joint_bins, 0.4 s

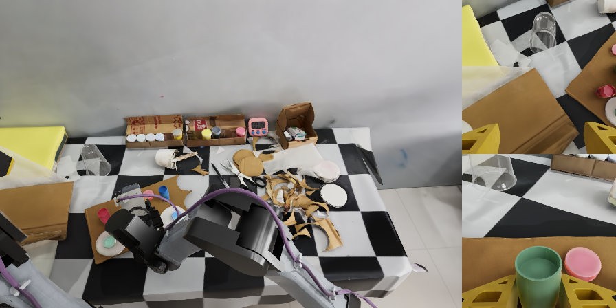R joints 66 133 73 32 41 18, 324 227 33, 87 34 -36, 37 -93 1, 23. L joints 50 108 115 -86 36 72, 316 456 252, 54 -26 -80, -43 -90 0, 55. Camera -110 2 723, 66 -5 -75, -7 -100 0

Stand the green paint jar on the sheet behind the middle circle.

128 128 128 128 128 128 23 128 127 127 129 127 128 154
